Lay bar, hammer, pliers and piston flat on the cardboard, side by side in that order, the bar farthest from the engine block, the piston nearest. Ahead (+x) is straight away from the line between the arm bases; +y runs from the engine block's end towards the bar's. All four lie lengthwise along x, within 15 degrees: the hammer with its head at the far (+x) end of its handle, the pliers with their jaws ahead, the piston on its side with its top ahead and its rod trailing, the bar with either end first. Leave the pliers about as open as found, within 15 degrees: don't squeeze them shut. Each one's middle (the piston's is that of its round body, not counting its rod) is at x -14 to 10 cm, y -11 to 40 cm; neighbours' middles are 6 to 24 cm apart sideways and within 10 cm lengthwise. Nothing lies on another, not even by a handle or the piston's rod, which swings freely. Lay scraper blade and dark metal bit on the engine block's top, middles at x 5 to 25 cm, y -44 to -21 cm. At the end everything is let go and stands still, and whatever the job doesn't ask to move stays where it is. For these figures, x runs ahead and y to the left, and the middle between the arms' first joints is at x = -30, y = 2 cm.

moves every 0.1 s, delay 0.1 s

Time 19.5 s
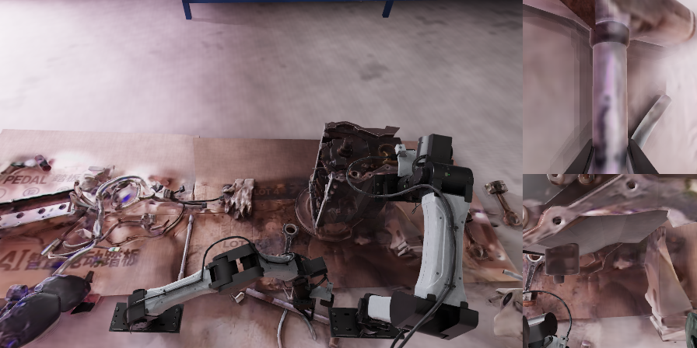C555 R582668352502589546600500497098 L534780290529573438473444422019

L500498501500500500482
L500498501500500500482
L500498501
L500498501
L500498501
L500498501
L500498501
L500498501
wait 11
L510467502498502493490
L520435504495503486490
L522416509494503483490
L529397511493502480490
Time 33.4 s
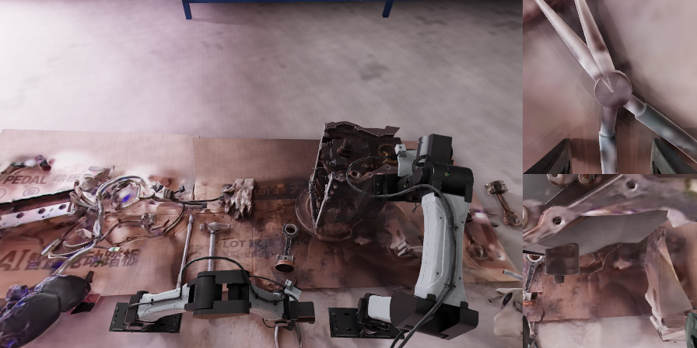C555 R582668352502589546600500497098 L508783293505599514588502453050

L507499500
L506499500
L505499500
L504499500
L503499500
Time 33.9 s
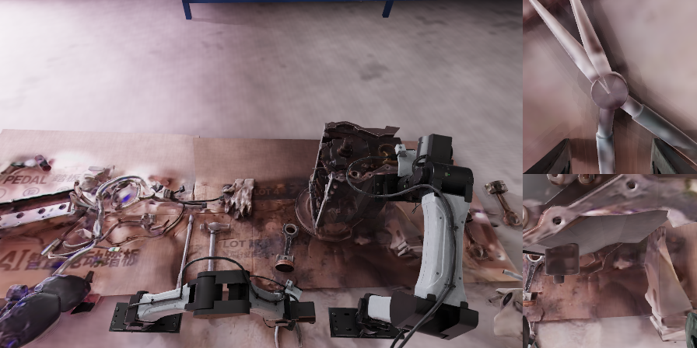C555 R582668352502589546600500497098 L509783293505599514588502452050

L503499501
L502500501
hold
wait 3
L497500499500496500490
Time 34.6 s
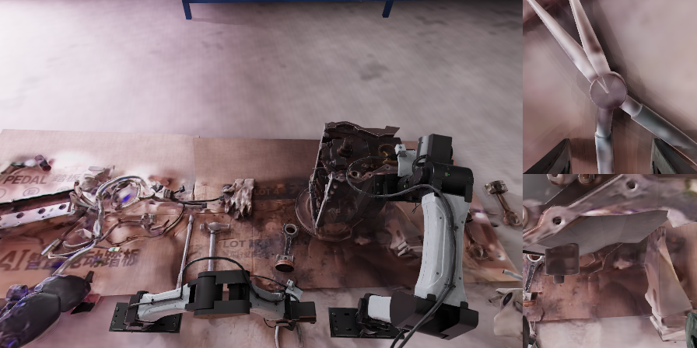C555 R582668352502589546600500497098 L510782293506599514588502452050

L493499497500493500490
L492500497500494500460
L491500497500495501460
L490500497500497502480
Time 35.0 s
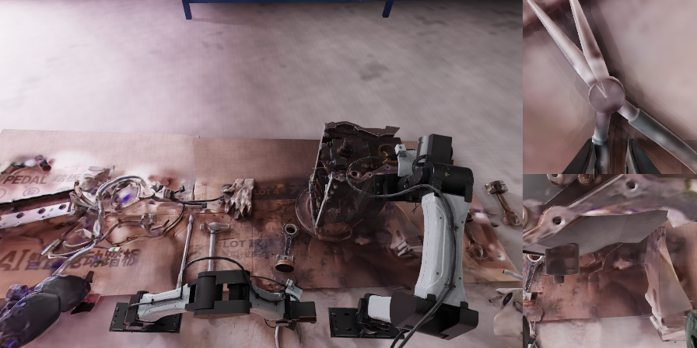C555 R582668352502589546600500497098 L510782293507599515589501455014

L491499496499498502494
L491499496499498502494
L491499496499498502494
L491499496
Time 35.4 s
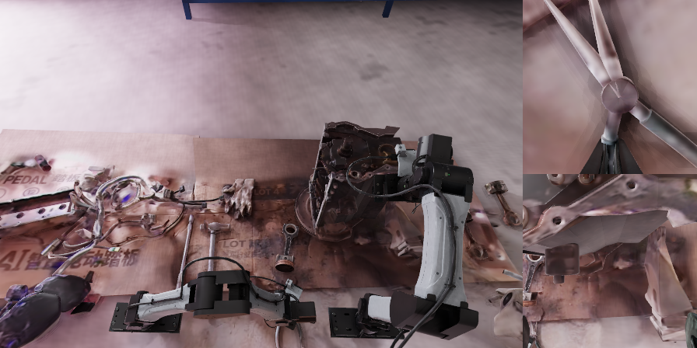C555 R582668352502589546600500497098 L510782293507599516590501456007

L492499497
L494499497
L494499497
L495499497
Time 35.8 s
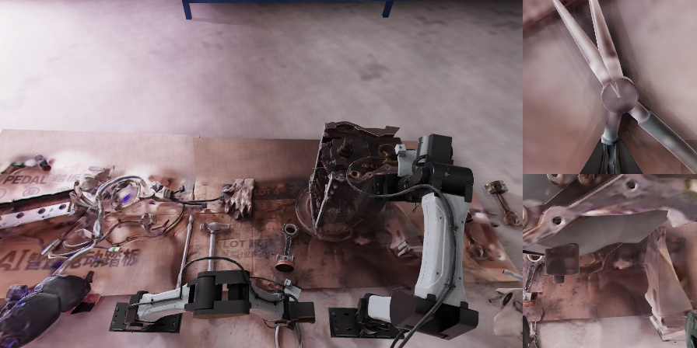C555 R582668352502589546600500497098 L510782293507598516591500458007

L496499497
L496499497
L496499497
L496499497
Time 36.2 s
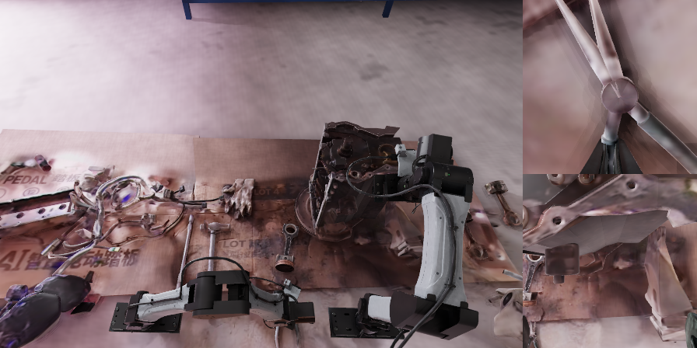C555 R582668352502589546600500497098 L509782293507598516591500458007

L497499498
L499499498
hold
hold
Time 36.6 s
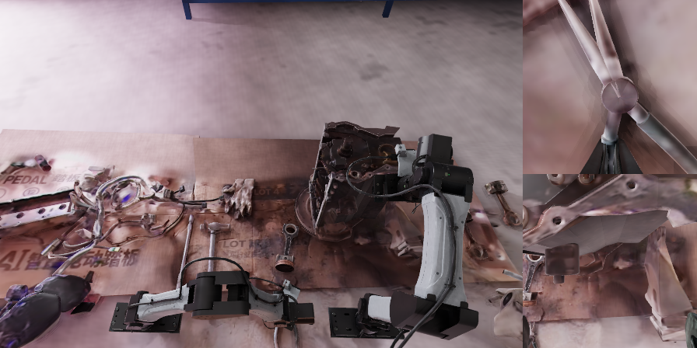C555 R582668352502589546600500497098 L508782293506599516591501458007

hold
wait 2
L500499501500505500494
L499499502500510499494
L498499504500516499494
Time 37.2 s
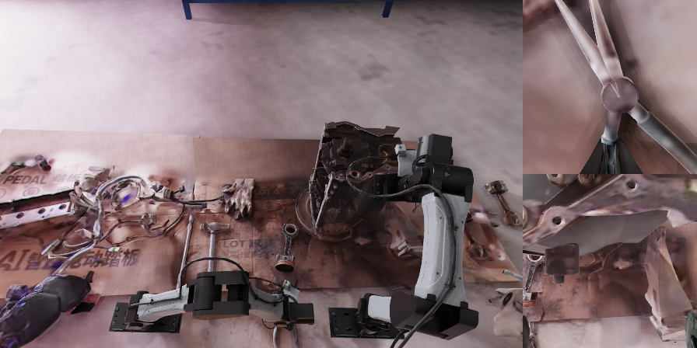C555 R582668352502589546600500497098 L507782293505599516590503456007

L499500505500520498494
L503500508500523497494
L505500509500524496494
L506500509500522496494
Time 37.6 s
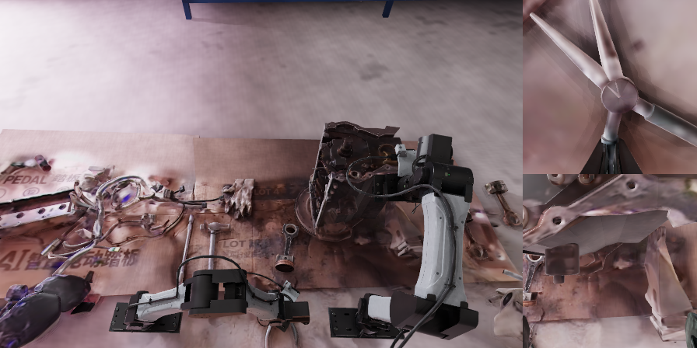C555 R582668352502589546600500497098 L504782293505599513580504440007

L507500508500519496494
L508500507501512496494
L509500506501507496494
L509500505501504496494
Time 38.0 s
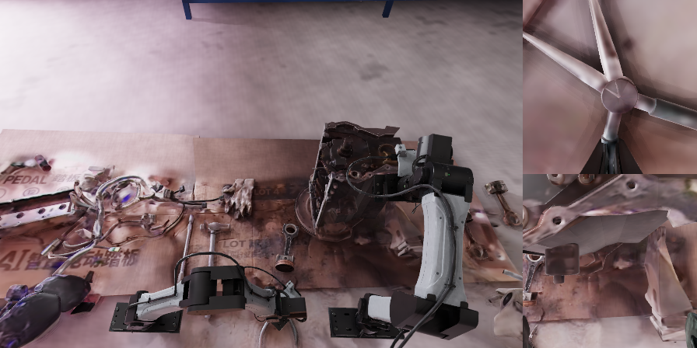C555 R582668352502589546600500497098 L503782294507599512569503428007

L508500505501502496494
L508500505500501496494
L507500504500501496494
L507500504500500496494
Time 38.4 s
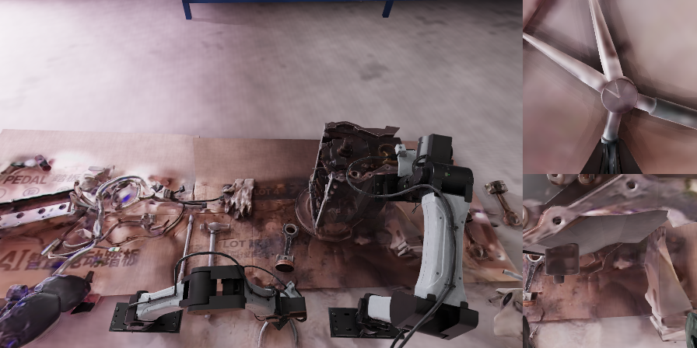C555 R582668352502589546600500497098 L504782294508599512567503426007

L506500503
L504500502
L504499501
L504499501
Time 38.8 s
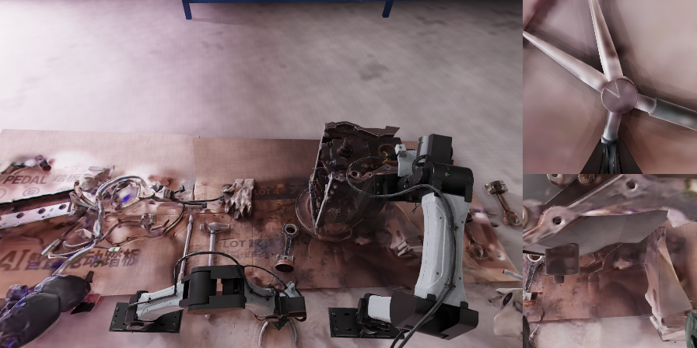C555 R582668352502589546600500497098 L504782294509599512567502426007

L504499501
L504499501
L504499501
L504499501
L502499501
hold
L498500501
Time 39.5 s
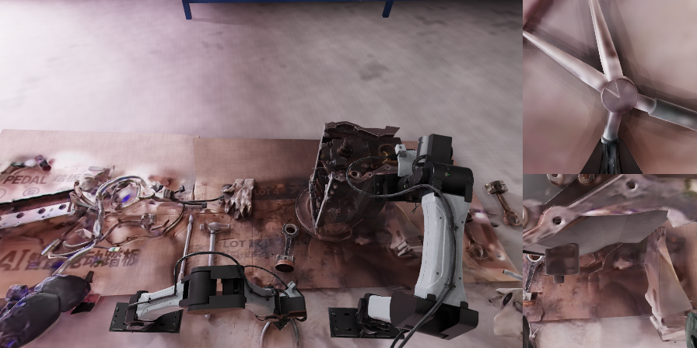C555 R582668352502589546600500497098 L505782294512599511567500426007

L498500501
L498500501
hold
hold
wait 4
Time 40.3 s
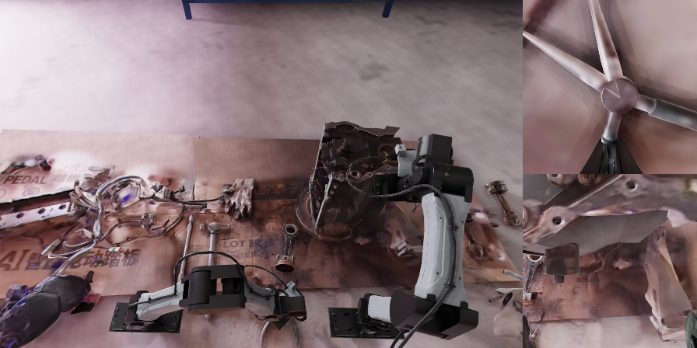C555 R582668352502589546600500497098 L505782294511599511567501426007

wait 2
L500489500
L499478500
L485470507501497501494
L474464513501495500494
L455469527501491501494
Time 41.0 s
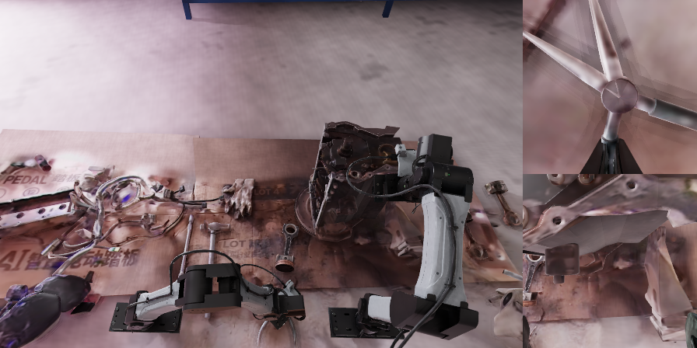C555 R582668352502589546600500497098 L502778295510599511567502426007

L443479538501488501494
L445487554501489501494
L457491565502492499494
L476492574503497496494
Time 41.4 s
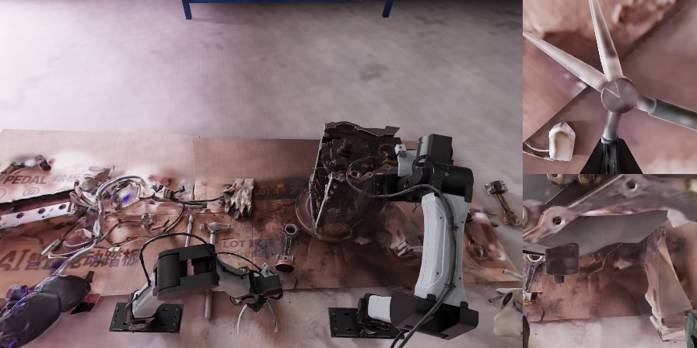C555 R582668352502589546600500497098 L481771308502599511577505437007

L485493577503501494494
L486495575503505494494
L485496574503507495494
L489498565503508495494
